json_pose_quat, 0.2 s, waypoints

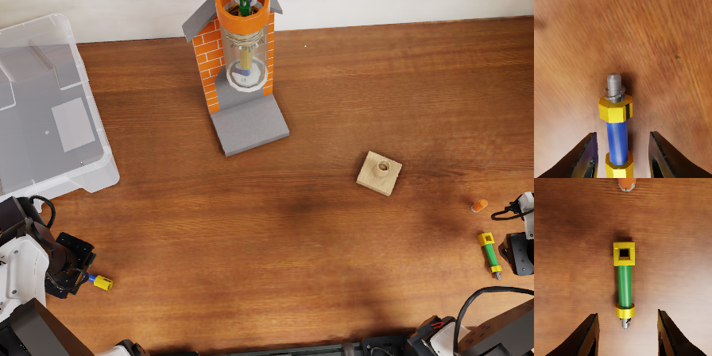R 165 -438 91, 26 1 -97, 7 -100 1, 35. L 194 371 34, 3 1 -100, 90 -44 2, 32. Camera 23 29 893, 37 -3 -93, -8 -100 0
{"right": {"position": [0.165, -0.438, 0.091], "rotation": [0.000, 0.991, 0.033, 0.130], "gripper": 0.035}, "left": {"position": [0.194, 0.371, 0.034], "rotation": [0.001, 0.849, 0.528, 0.016], "gripper": 0.032}}

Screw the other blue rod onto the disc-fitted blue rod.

{"right": {"rotation": [0.000, 0.991, 0.032, 0.130], "gripper": 0.036}, "left": {"position": [0.188, 0.365, 0.020], "rotation": [-0.002, 0.844, 0.536, 0.002], "gripper": 0.031}}
